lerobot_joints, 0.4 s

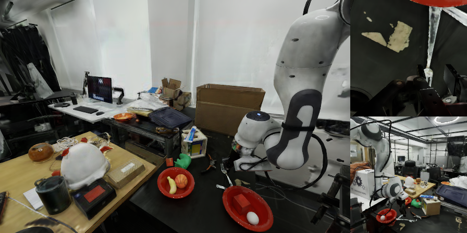R joints 15 51 -20 -128 -28 191 72, 516 -40 72, 19 -16 -97, 66 75 0, 31. Camera 331 521 563, 69 -63 -36, -67 -74 1
{"j1.pos": 15.4, "j2.pos": 51.5, "j3.pos": -20.1, "j4.pos": -128.5, "j5.pos": -27.7, "j6.pos": 191.1, "j7.pos": 72.2, "grip.pos": 35}

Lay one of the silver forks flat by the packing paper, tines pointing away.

{"j1.pos": 13.2, "j2.pos": 57.6, "j3.pos": -18.2, "j4.pos": -122.4, "j5.pos": -27.1, "j6.pos": 190.8, "j7.pos": 72.7, "grip.pos": 36}
